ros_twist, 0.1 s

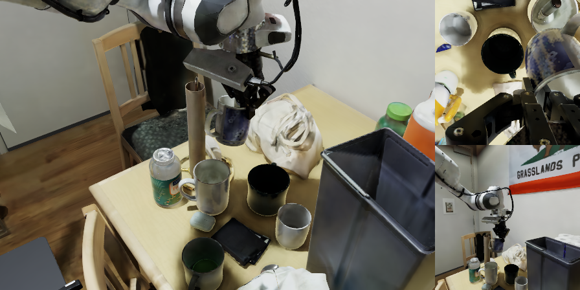R 658 98 295, 14 0 -99, -23 97 -4, 8. Camera 208 -417 782, 44 62 -65, 81 -58 0

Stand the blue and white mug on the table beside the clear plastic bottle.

twist: {linear: {x: -0.237, y: 0.145, z: -0.002}, angular: {x: 0.01, y: -0.23, z: -0.50}}
gripper: {position: 0.000}
